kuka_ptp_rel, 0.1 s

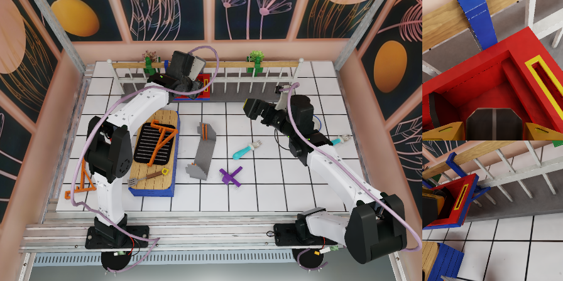R joints 16 67 44 1 -13 31, 360 -160 223, 80 47 -38, 22 -81 -55, 93. L joints -28 116 100 -30 -6 6, 499 62 173, 67 -23 -71, -47 -87 -16, 31. Camera -164 1 945, 48 0 -88, -1 -100 0

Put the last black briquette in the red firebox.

L: PTP_REL {A1 -0.01, A2 0.00, A3 -0.10, A4 0.01, A5 -0.08, A6 0.03}
L: GRIP(17.8)
